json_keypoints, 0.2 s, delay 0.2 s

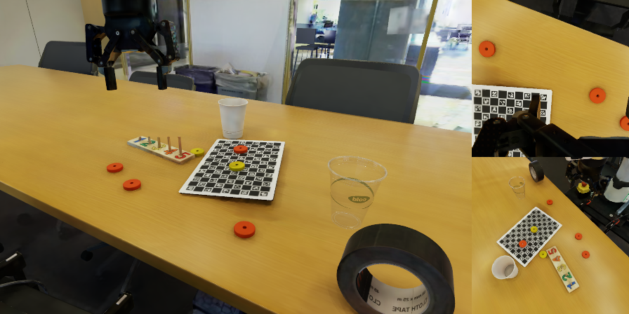R 398 -19 229, -13 -9 -99, -23 97 -6, 88. Camera -9 -370 352, 83 35 -43, 39 -92 1
{"arm": {"points": [413.8, -8.8, 347.6, 410.6, -71.9, 232.2, 385.6, 32.9, 226.1]}}

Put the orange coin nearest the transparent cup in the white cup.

{"arm": {"points": [422.5, 20.2, 280.5, 422.1, -39.1, 163.1, 402.0, 66.9, 159.2]}}
